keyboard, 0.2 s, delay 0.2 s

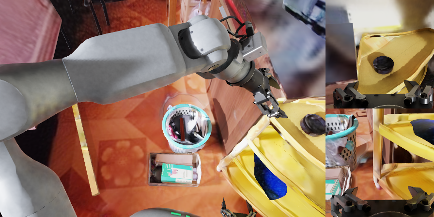R 315 1004 126, 7 56 83, 100 1 -10, 97. L 311 469 294, 79 61 -5, -7 0 -100, 87. Camera 1246, 0 86 50, 100 0 0

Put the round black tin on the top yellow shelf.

esc
